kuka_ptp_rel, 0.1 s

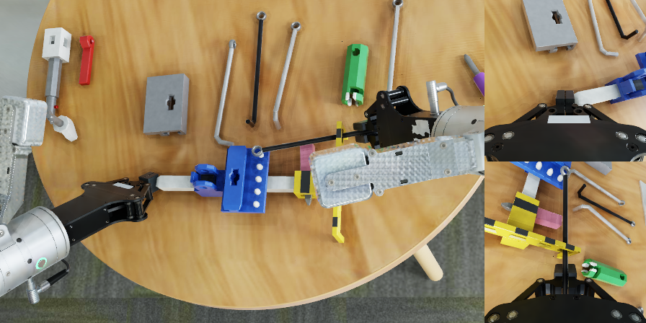R joints 73 30 -114 -51 29 -25 23, 550 -108 29, 30 66 -69, 86 14 50, 5. L joints -30 42 59 -87 -77 21 17, 495 135 16, 58 -37 -73, -23 -93 28, 0. Camera 309 -208 715, 28 31 -91, 10 -95 -29

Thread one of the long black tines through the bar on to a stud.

R: PTP_REL {A1 1.11, A2 0.29, A3 -0.54, A4 -1.97, A5 -1.03, A6 2.46, A7 -0.19}
R: GRIP(0.0)
